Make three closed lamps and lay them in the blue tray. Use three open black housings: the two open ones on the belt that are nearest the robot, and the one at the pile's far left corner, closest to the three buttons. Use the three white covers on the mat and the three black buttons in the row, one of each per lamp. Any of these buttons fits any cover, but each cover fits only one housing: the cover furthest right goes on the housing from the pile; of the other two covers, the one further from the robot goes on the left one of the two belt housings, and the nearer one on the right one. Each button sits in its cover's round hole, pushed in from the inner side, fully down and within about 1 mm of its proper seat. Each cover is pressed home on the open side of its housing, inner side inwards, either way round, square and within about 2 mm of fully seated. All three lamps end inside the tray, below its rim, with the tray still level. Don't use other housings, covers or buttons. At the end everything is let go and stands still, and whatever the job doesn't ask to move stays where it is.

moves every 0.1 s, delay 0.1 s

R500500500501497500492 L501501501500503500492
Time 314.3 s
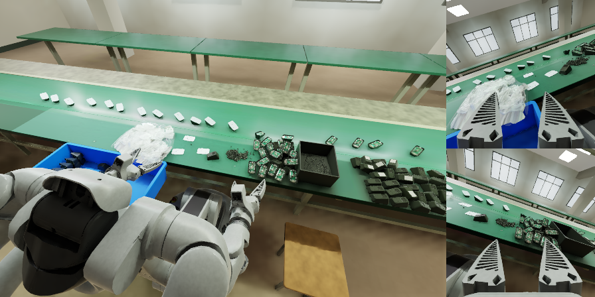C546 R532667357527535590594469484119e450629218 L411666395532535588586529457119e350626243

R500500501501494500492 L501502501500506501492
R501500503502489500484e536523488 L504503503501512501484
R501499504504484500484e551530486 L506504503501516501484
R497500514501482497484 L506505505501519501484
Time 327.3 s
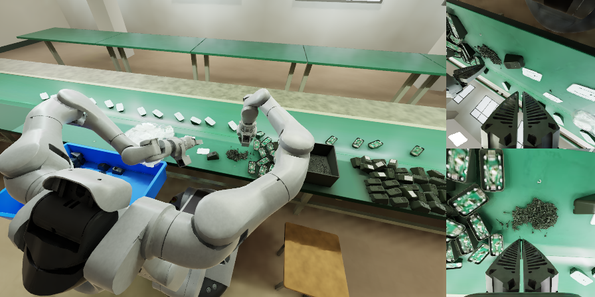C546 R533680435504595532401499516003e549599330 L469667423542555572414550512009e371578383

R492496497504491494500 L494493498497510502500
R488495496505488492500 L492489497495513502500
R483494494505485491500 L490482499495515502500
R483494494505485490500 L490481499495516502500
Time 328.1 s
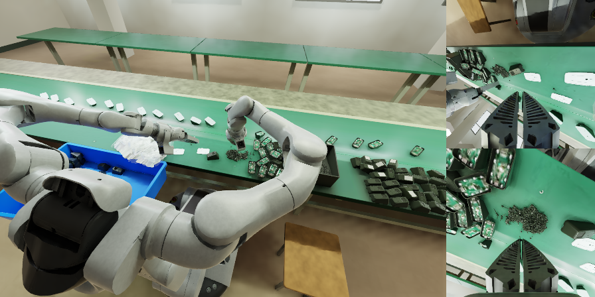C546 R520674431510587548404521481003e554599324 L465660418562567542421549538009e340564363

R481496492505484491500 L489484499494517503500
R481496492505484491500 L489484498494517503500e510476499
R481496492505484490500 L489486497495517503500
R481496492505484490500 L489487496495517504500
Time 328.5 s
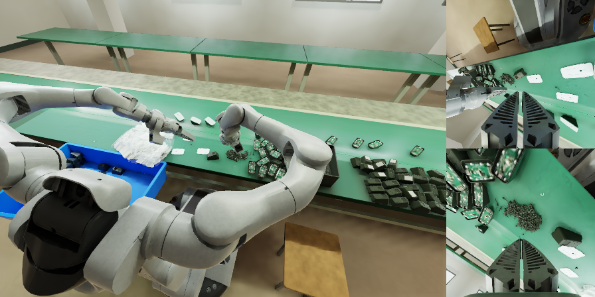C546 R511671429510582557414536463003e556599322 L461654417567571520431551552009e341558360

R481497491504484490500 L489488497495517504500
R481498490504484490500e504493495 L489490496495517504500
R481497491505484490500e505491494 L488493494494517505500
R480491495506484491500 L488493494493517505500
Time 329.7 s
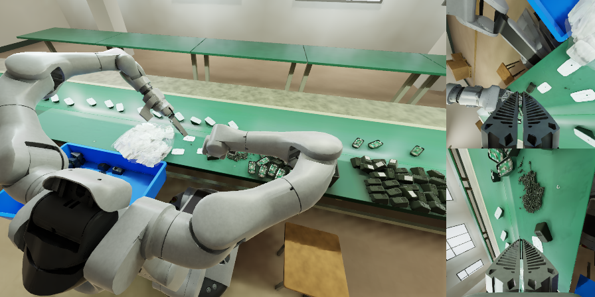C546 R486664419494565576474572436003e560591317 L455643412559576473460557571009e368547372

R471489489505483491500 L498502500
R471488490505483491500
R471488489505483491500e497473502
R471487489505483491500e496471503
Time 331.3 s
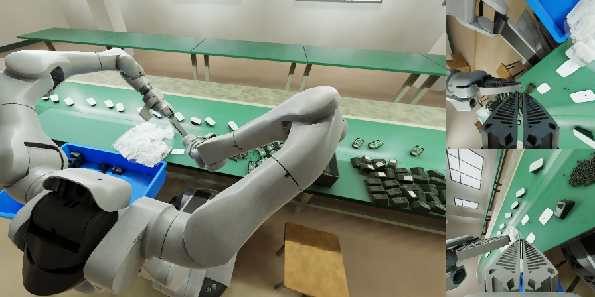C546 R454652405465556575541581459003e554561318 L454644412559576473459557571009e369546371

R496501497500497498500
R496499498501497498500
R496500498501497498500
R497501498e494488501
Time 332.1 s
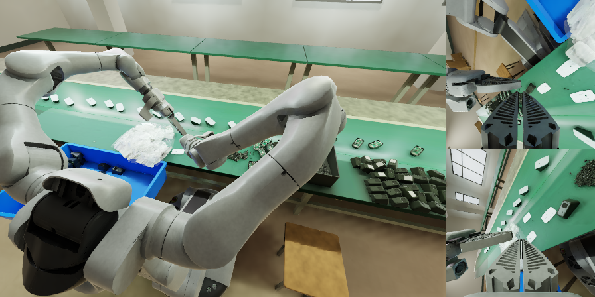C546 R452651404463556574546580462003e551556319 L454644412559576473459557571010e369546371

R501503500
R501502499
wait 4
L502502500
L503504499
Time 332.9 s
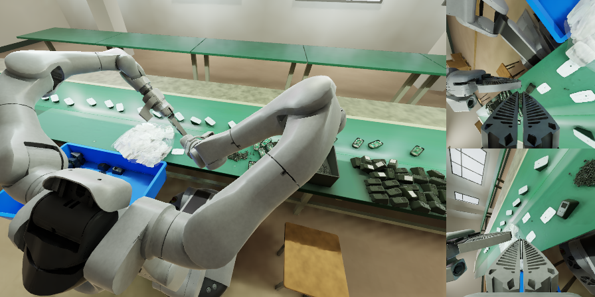C546 R452652404463557574546580462003e551556319 L454644412559576472459557571010e369546371

L505508498
L505510496
L504508496
L504506497
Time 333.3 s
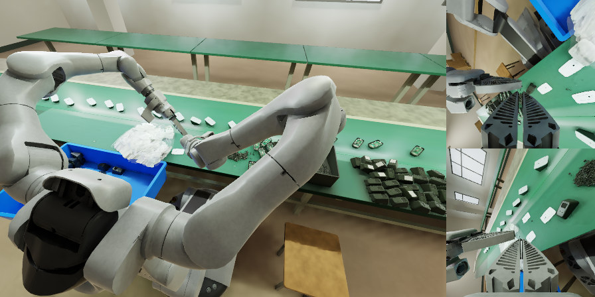C546 R453652404463557574546580462003e551556319 L456646411559576473459557571010e369546372

L504506498
L504506498
L503506498
L502505497
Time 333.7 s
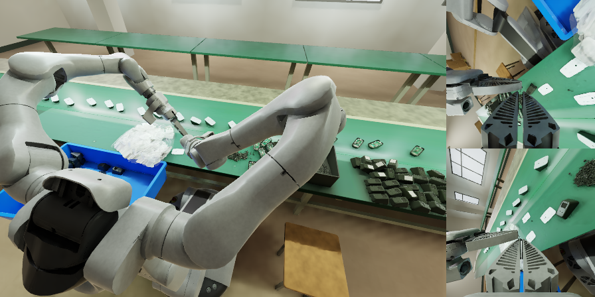C546 R452652404463557574546580462003e551556319 L457647411559576473459557571010e369547372

L501504497
L499503498
L499503499
L499502500
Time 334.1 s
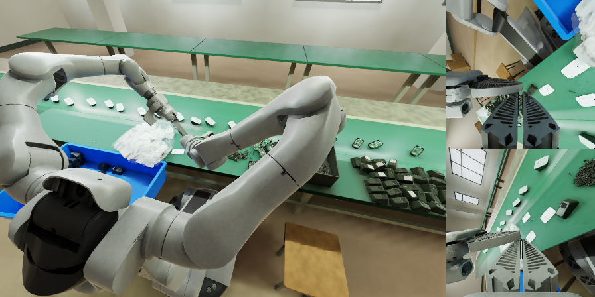C546 R452652404463557574546580462003e551556319 L458648410559576472459557571010e369547372

hold
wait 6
L500501499
hold
L500501499500500500495
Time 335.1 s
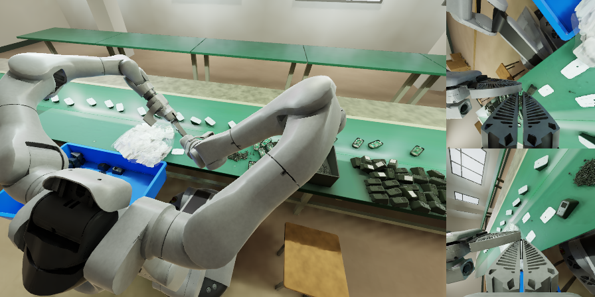C546 R452652403463557574546580462003e551556319 L458649410559576473459557571010e369547372

L500500500500500500495
hold
hold
hold
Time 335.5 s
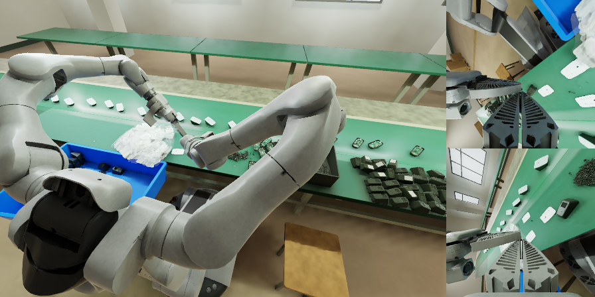C546 R452652403463557573546580462003e551556319 L457649410559576473459557571002e369547372

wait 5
R500500501500500500514
R500500500500500500507
hold
hold
hold
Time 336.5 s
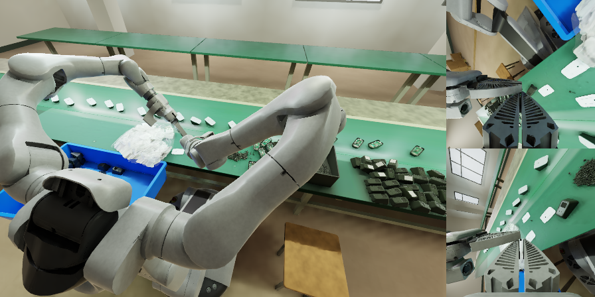C546 R452652403463557573546580461010e551556319 L458649410559576473459557571002e369547372

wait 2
R502497497
R504494493
R510493491499502501508
R514492490499504503508
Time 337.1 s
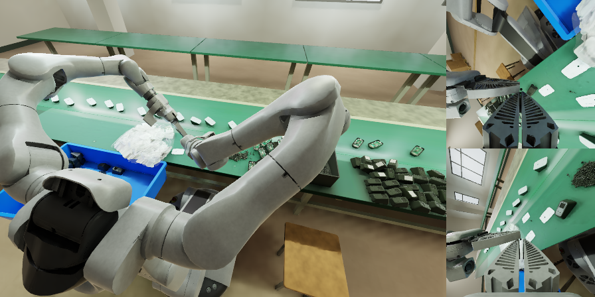C546 R454651402463557574545580461010e552556316 L458648409559576473459557571002e369547372

R522499498498509506506
R527506506497514508500e510514494
R529515510495516509500e509522500
R527515514495516510500
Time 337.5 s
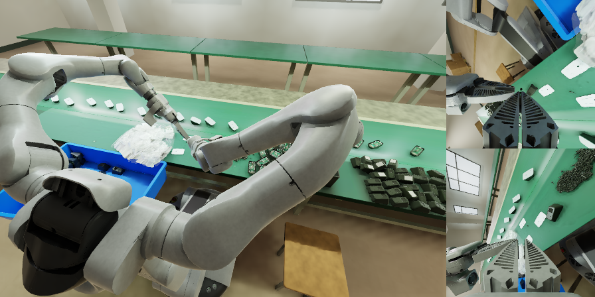C546 R463651402469556577532582453016e557559312 L458649409559576473459557571002e369547372

R530517515495517511500 L501504501502500502500
R530517514495517510500 L503508503503500503500
R530518514495517510500 L508513505505501505500
R530518514495517510500 L511519509507501508500
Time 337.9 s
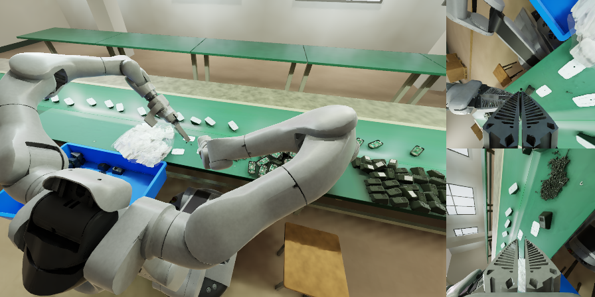C546 R474656409479558579509582443016e560570312 L457652411555579475457553573002e371547373

R531519514495518510500 L515525511509501511500
R530518514495517510500 L517528513510501512500
R518514508497510507500 L513517507507501507500
R517512508497510507500 L513517507507501508500
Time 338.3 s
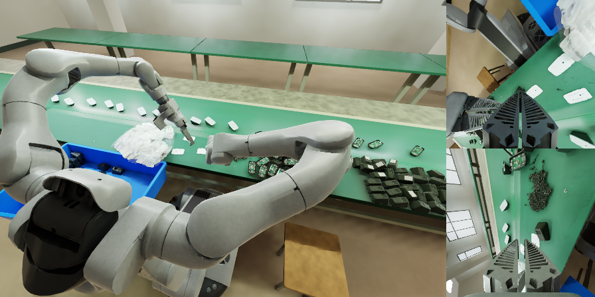C546 R485661415489560579486578439016e562579312 L461661416543589484451538578002e380546374

R522513511496514509500 L515524511509501511500
R516509509497510506500 L513518507506501507500
R516511509497510507500 L513519507506501507500
R520512512497513509500 L514525512509500510500
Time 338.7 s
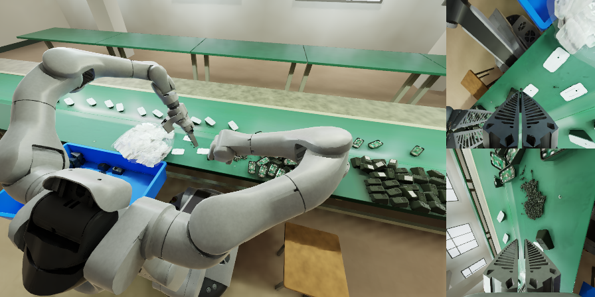C546 R494666419496563577469573439016e562584312 L465669420531595494447522582002e392546375

R516510509498510507500 L513520507506501508500
R513509507497511507500 L512518505505501507500
R516509509496515509500 L512521509507500509500
R515509511496516510500 L511519505506501507500
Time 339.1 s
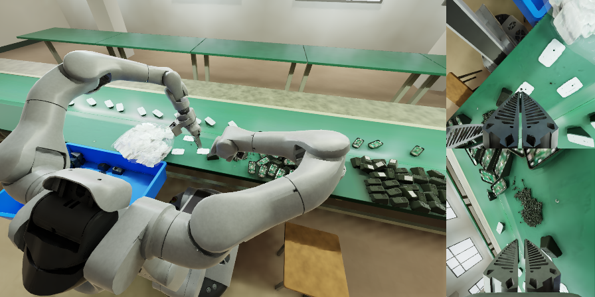C546 R502669423503566575451566443016e562587313 L469676424519598505446506584002e404548374

R512509508496516510500 L509514502503501505500
R510507508496517510500e494512511 L506507501
R510507508496517511500e493512511 L504503499
R511511505495516510500 L501501498
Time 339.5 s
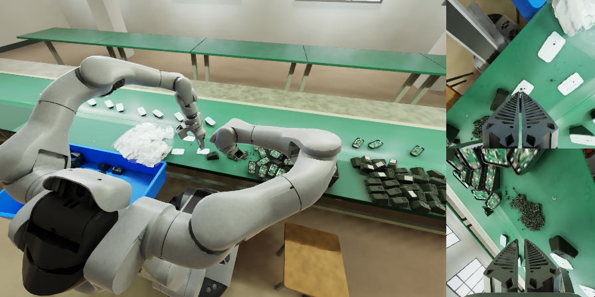C546 R508672427511571569430555454016e560590317 L471681426512599509446499584002e413551373

R510508507495516510500 L501501498
R509505509496517510500 L501501498
R510505509497517511500 L501501498
R509506509497517511500
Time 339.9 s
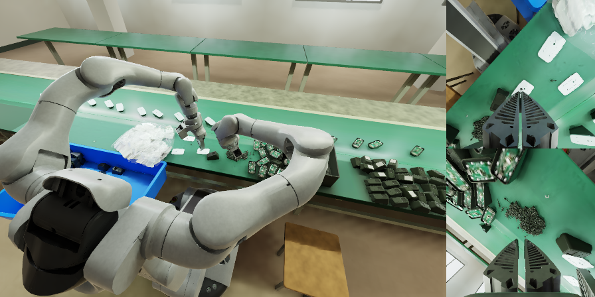C546 R514675430516578560414541470016e557592321 L471681426512599509446499584002e413552373

R510506509496517510500
R509505509496516510500
R508504508497514509500
R506503507498510506500e495508506
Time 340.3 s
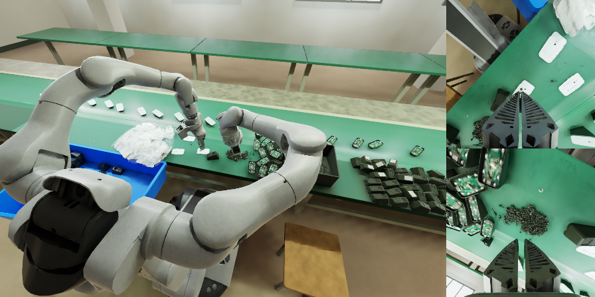C546 R519677432518583552405529487016e555593324 L471681426512599509446499584002e413552373

R503502506498508505500e495508506
R502506502498507505500
R502504502498507504500
R502502503499506504500
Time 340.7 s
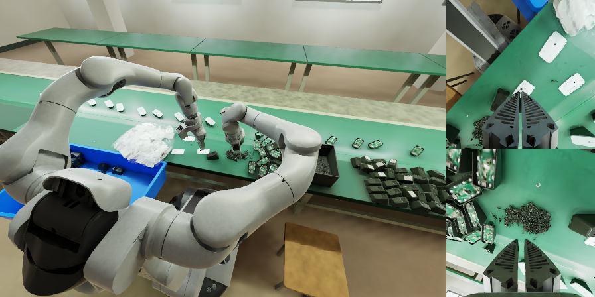C546 R523679434518586547402521500016e553595326 L471681426512599509446500584002e413552373

R500501504499505504500
R500502503499505504500
R500501504499505504500
R499500504500504503500
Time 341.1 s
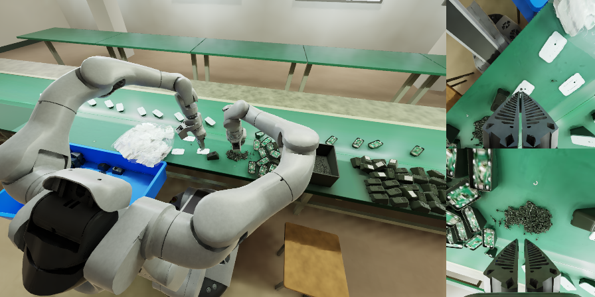C546 R524680435518588544402517506016e552595327 L472681426512599509446500584002e413552373

R498499503
R496499501
R496499501
R496499501
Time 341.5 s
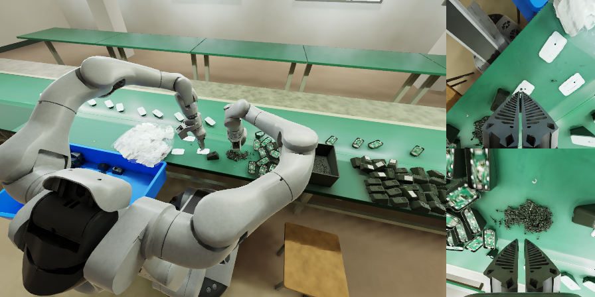C546 R525680435518588543402515509016e552596328 L472681426512599509446500584002e413552373

R496499501
R497500501
R498500501
hold
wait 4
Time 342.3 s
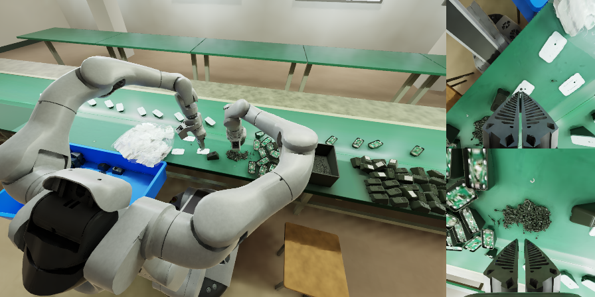C546 R524680436517588543402515509016e552596328 L472681426512599509446500584002e413552373

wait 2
R500501499499502502500 L500501502
R500501499498504503500 L501502504
R501501500497507504500 L500504507
R501501500497507505500 L499505507
R501501500498506504500 L499505506
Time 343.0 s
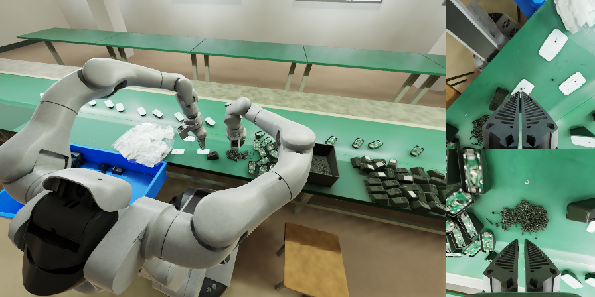C546 R524680435515591539402510515016e550596329 L472682427513599508446500584002e414553374

R501501499499504503500 L499503504
R501501500498505503500 L498503504
R502502499497507505500 L498503504
R502502500497508505500 L499504504
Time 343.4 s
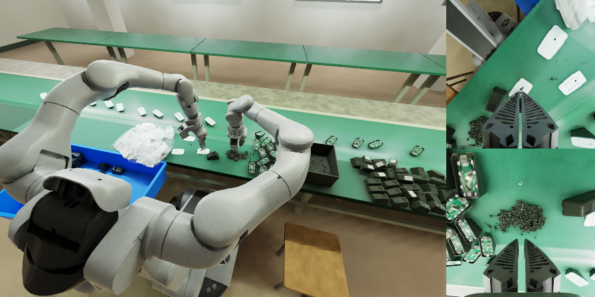C546 R524681435512593536403504523016e549596330 L472684429513599508446500584002e415555374

R502502499498507504500 L499503503
R501501500498506504500e498494503 L499502502
R501501499499503502500e499494502 L499501501
R503498502
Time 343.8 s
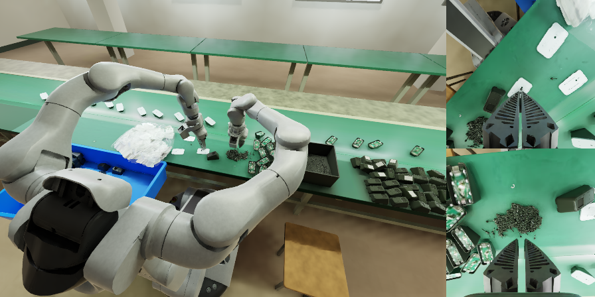C546 R524682435509594532405499531016e548596331 L473685429513599508446500584002e416556374

L498500501
R502500499 L498500501
R503500499
R503500499
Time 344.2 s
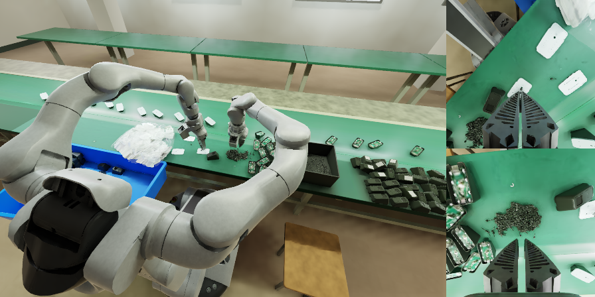C546 R524682435509594532405498531016e548595331 L472685429513599508446500584002e416556374

R503500500
hold
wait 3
R500501500499501500500
R500502500499502500500
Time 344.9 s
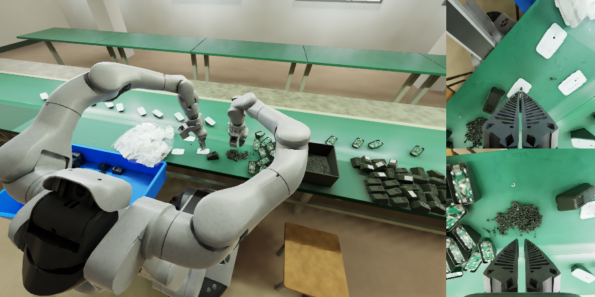C546 R525682435510594532405499532016e548595331 L472685430513599508446500584002e416556374

R498503500500503500500
R498504500500504500500
R497507499499503501500
R497507499
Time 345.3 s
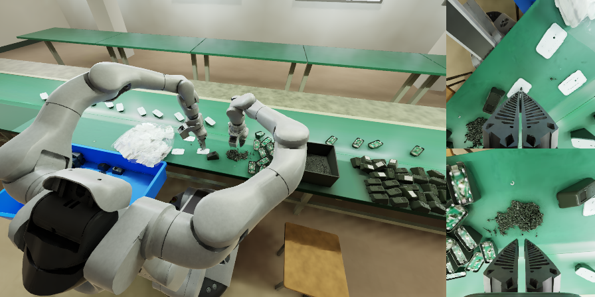C546 R525682435512594531406500535016e548595332 L472685430513599508446500584002e416556374

R498508499e499496501
R497508499e500495501
R497502503
R496502502
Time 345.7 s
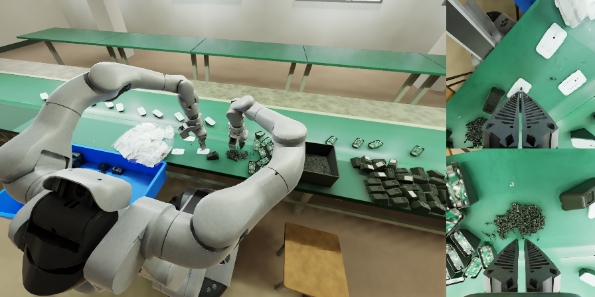C546 R526685435512595530407500536016e547595332 L472685430513599508446500584002e416556374

R497503501
R498504500
R499505500
R499504500
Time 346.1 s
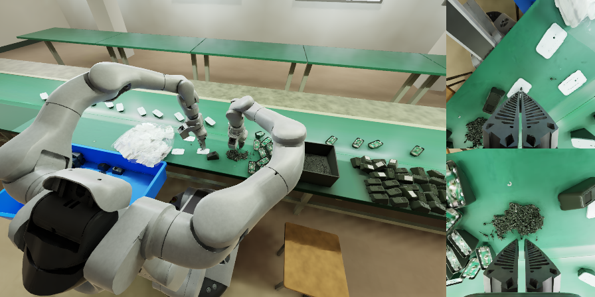C546 R525686435511595531407499536016e547595332 L472685430513599508446500584002e416556374

R500504501
R500504501
R499503500e500496500
R499502500e500495500
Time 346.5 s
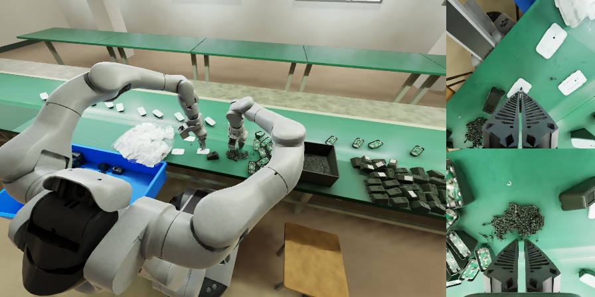C546 R525687435511595531407499536016e547595332 L472685430513599508446500584002e416556374

hold
hold
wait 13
R498501500500501500495
R498501501500501500495
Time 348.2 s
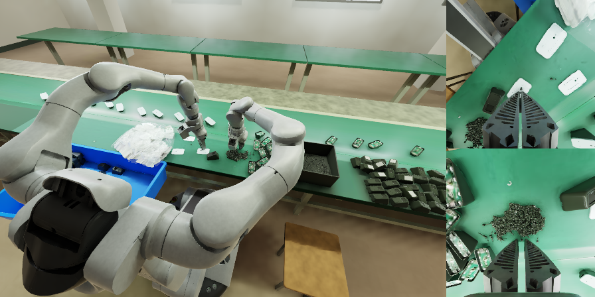C546 R525687435511595531407500536015e547594332 L472685430513599508446500584002e416556374

R497501500500501500495 L500501500
R498500500500501500495
R499501499500500500495 L500502501
R499501499500500500496 L500502501
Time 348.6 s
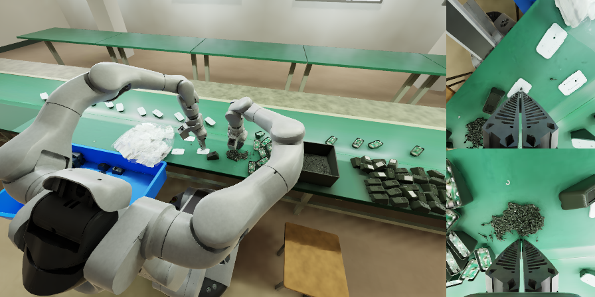C546 R525687436512594531407500537004e547594333 L472685429513599508446500584002e416556374

R499497500
R500493500 L501502501
R500486500 L501502501
R500483501500500500507
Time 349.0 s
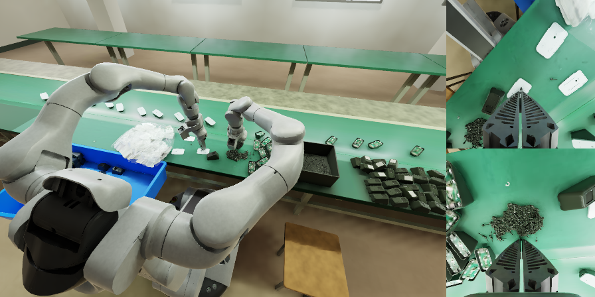C546 R525686435512595530407500537003e547593333 L472685430512599508446500584002e416557374

R500485502
R500486502 L500502500
R500487502 L501502500
R500490502
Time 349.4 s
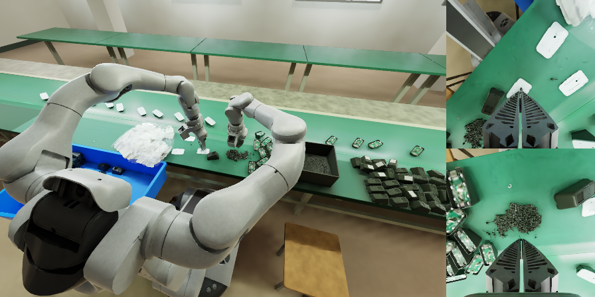C546 R525682435512595530407500537003e547591333 L472686430512599508446500584002e416557374

R499494502e501491499
R499495502e501491499 L500501501
R499495503 L500502501
R499496503 L500502501
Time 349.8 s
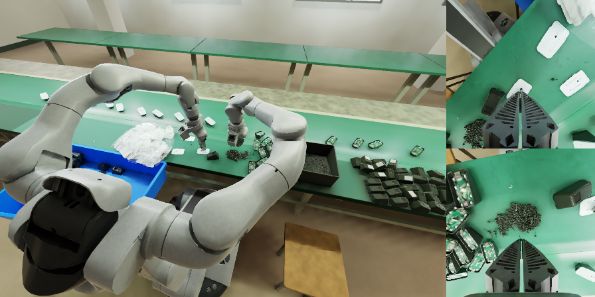C546 R525680435512595530407500537003e547589333 L472686430513599508446500584002e416557375

R500498501
hold
L500499501
L500497501
L500496501
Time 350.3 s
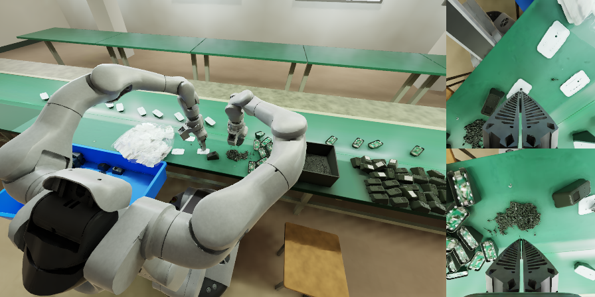C546 R525680435512595530407500537003e547589333 L472687430513599508446500584002e416557375

L500495501
L500493501
L500494500
L501495500
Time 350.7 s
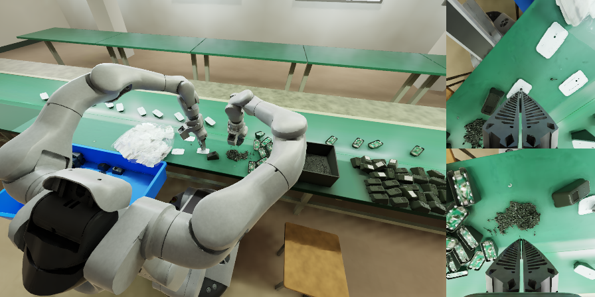C546 R525680435512594531407500537003e547589333 L472686430512599508446500584002e416557374

Re501495499 L501497500
Re501495499 L501497499
R499498502 L501497499
L501498499
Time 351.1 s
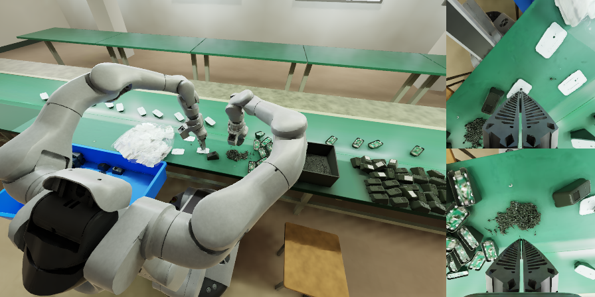C546 R525680435512594530407500537003e547588333 L472685430512599509446499584002e416557374

L501498499
hold
hold
hold
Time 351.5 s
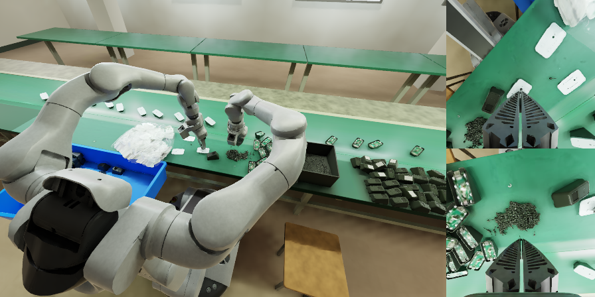C546 R524680435512594531407500537003e547588333 L472685430512599509446499584002e416556374

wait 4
R498500499501497499500 L500502500
R496499498502495498500 L500504500
R493496496503491494500 L500506500
R490494495504487492500 L500507500
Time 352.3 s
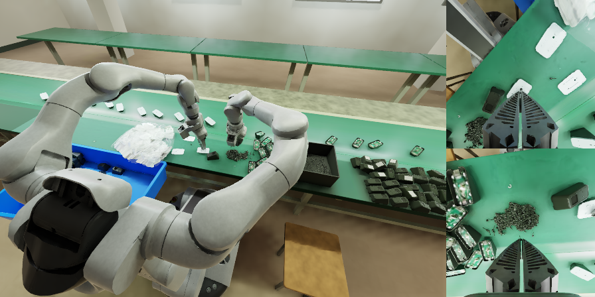C546 R523679435512594533405501532003e548587332 L472685430512599508446500584002e416556374

R486492494504484491500 L500506501500500500509
R485492494504484490500 L499504501501500500509
R484492493504483490500 L499503502501500500506
R485492493505483490500 L499501502
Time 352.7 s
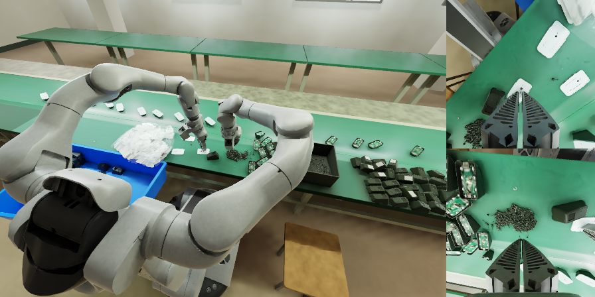C546 R516677433516590541401512512003e550584330 L473686429513599508446500584008e416557374

R485492493505483490500 L499496503
R484493492504483491500 L499492502
R484493492504483491500 L496480499498500497500
R485492492504483490500 L493471495496499495500
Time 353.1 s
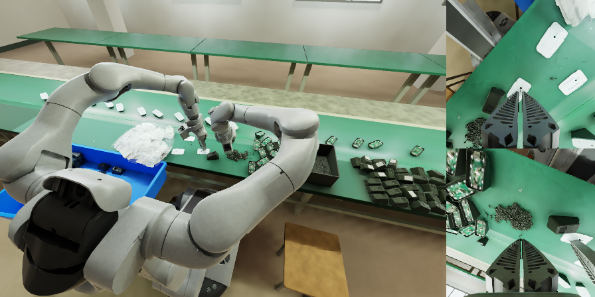C546 R509674430517585551404525490003e551582328 L473684429514599508446501584008e415555374

R486493493504485491500 L488466494495499493500
R487494494504487492500e503502497 L486465492493500491500
R489495495503489493500e503503497 L486468493493500491500
R489495495503488494500 L485469492493499490500
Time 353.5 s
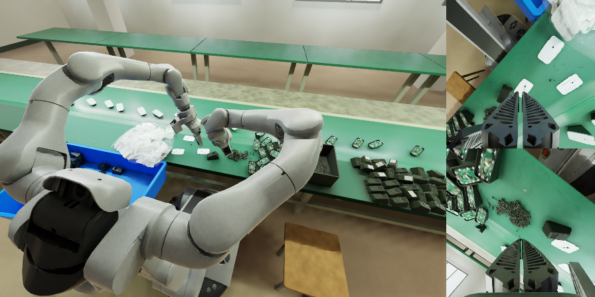C546 R504671427516580558411537473003e552581327 L469672425524597499447514584008e403548374

R489494496503488493500 L485468489492499489500
R489495495503489493500 L485469491493499490500
R489495495503488493500 L485470490492499489500
R488494495503487492500 L484470488491499488500
